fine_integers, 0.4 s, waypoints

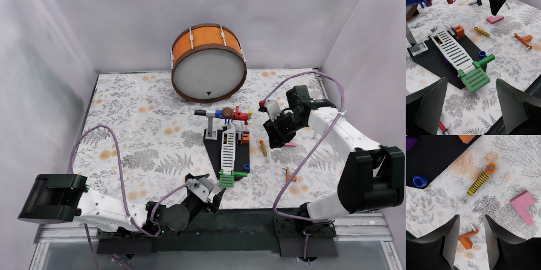R 286 -229 101, 21 38 -90, 70 -70 -13, 32. L 113 0 149, 76 -64 -8, -65 -76 0, 66. Camera -126 23 853, 51 2 -86, 0 -100 -2
28646,-22878,10114,-26164,-10463,-4973,3160,11255,-26,14941,18964,-6997,17496,6620

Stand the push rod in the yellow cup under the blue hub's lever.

36845,-31555,8479,-29721,-2949,-6141,3182,11261,-27,14954,18957,-6971,17497,6590
